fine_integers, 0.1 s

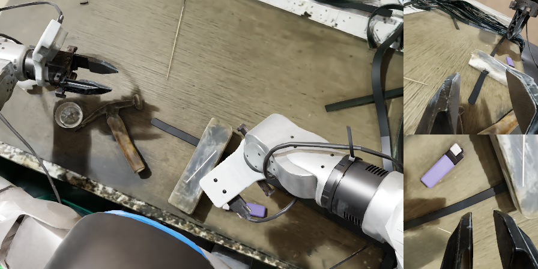R 198 -56 106, -9 4 -100, 50 87 -1, 18. L 244 218 126, 24 -96 -13, -89 -27 36, 39. Camera 111 -12 675, 19 8 -98, 39 -92 0
19752,-5576,10570,-7874,-29405,-297,1813,24436,21751,12624,16147,-8329,10583,3931

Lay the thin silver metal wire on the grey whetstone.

19718,-6195,10887,-7915,-29384,-285,1844,24430,21735,12603,16146,-8326,10575,4002
